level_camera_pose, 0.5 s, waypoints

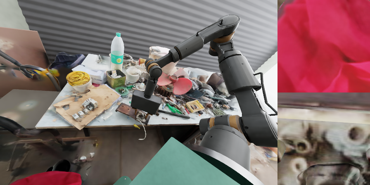R 106 441 341, 1 100 -1, 96 -1 -27, 57. L -532 855 -80, -39 81 43, 72 -3 69, 72. Base. Head -42 45. Camera 511, 13 63 77, 98 -20 0
R526610335501600499596499473057 L367714230461581543572497569072 B500500500 E500500

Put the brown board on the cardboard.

R526597335501600500596499472016 E500499
